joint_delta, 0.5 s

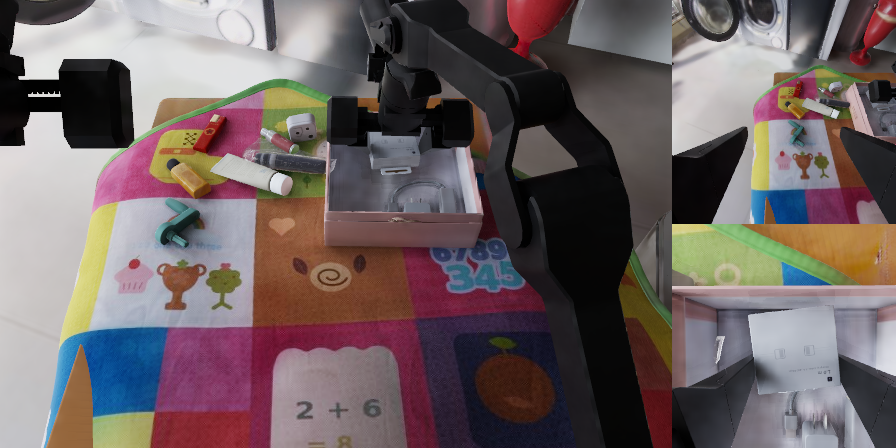R joints 14 142 127 -58 5 17, 540 -115 50, 32 -1 -95, -7 -100 -1, 65. L joints -1 71 73 -43 1 1, 355 219 279, 75 -4 -66, -5 -100 0, 86. Camera -18 -5 572, 63 -3 -78, -5 -100 0

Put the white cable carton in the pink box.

R500536520493499500465
